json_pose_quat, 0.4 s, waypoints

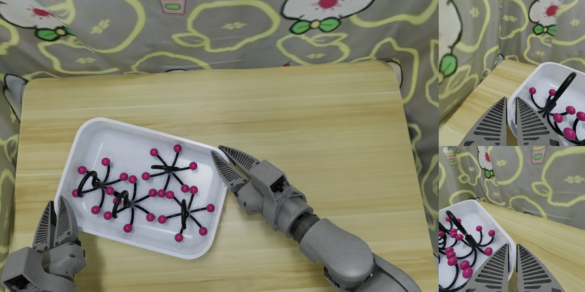R 506 -26 93, 65 56 -51, 59 -80 -11, 15. L 412 329 94, 82 25 -52, 34 -94 8, 17. Camera 365 -17 777, 23 -1 -97, -5 -100 0
{"right": {"position": [0.506, -0.026, 0.093], "rotation": [0.200, -0.833, -0.248, -0.452], "gripper": 0.015}, "left": {"position": [0.412, 0.329, 0.094], "rotation": [0.051, -0.854, -0.168, -0.489], "gripper": 0.017}}

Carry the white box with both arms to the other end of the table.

{"right": {"position": [0.518, 0.024, 0.093], "rotation": [0.225, -0.815, -0.298, -0.444], "gripper": 0.000}, "left": {"position": [0.384, 0.365, 0.094], "rotation": [0.077, -0.841, -0.217, -0.490], "gripper": 0.000}}
